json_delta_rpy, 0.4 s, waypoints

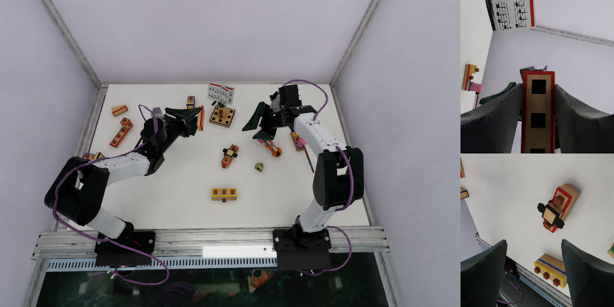R 365 -136 157, 37 62 -69, -13 -71 -70, 56. L 395 54 229, 85 -52 -7, 15 10 98, 31. Camera -154 -36 928, 48 -3 -88, -2 -100 2

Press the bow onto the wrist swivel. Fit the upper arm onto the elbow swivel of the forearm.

{"right": {"position": {"x": -13.1, "y": 64.1, "z": 47.1}, "rotation": {"roll": 19.2, "pitch": -2.0, "yaw": 0.2}, "grip": 0.66}, "left": {"position": {"x": -1.4, "y": -3.5, "z": -12.3}, "rotation": {"roll": 0.6, "pitch": 1.1, "yaw": -0.7}, "grip": 0.00}}
